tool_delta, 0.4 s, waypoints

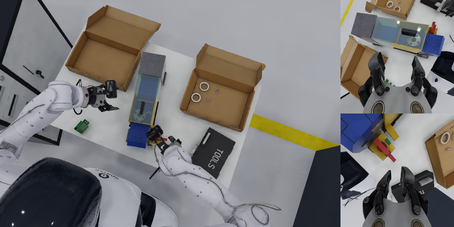R 5 1204 179, -9 89 44, 79 -21 58, 24. L -218 1103 353, 72 68 17, 10 15 -98, 77. Camera 1321, 1 97 25, 100 -1 0

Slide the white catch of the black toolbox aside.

R461515491482502549507 L545526568465479514497
